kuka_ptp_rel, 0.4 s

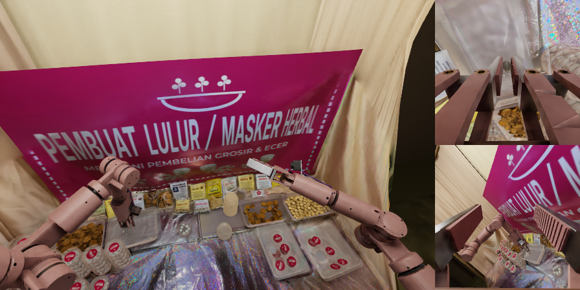R joints -98 79 88 -113 107 40 -40, 450 -87 454, 46 88 13, 71 -28 -65, 68. L joints -114 -102 103 -75 1 99 62, 480 339 78, -1 7 -100, -100 3 1, 11. Torso joints 216. Base. Camera 57 1 833, 77 0 -63, 1 -100 0

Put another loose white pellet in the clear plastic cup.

R: GRIP(68.8)
L: PTP_REL {A1 -7.26, A2 -4.86, A3 2.12, A4 0.23, A5 0.78, A6 7.04, A7 -4.03}
L: GRIP(6.3)
